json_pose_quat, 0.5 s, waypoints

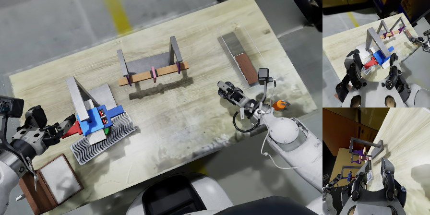R 403 -324 125, 92 30 -26, -11 -43 -90, 34. L 454 167 316, 58 -61 -54, -56 -78 27, 82. Camera 219 -15 908, 24 -11 -96, -40 -91 0
{"right": {"position": [0.403, -0.324, 0.125], "rotation": [0.415, -0.718, 0.336, -0.446], "gripper": 0.034}, "left": {"position": [0.454, 0.167, 0.316], "rotation": [0.258, 0.853, -0.207, 0.403], "gripper": 0.082}}

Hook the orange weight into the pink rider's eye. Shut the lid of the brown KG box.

{"right": {"position": [0.376, -0.348, 0.115], "rotation": [0.330, -0.746, 0.330, -0.474], "gripper": 0.037}, "left": {"position": [0.414, 0.227, 0.283], "rotation": [0.339, 0.839, -0.119, 0.409], "gripper": 0.077}}
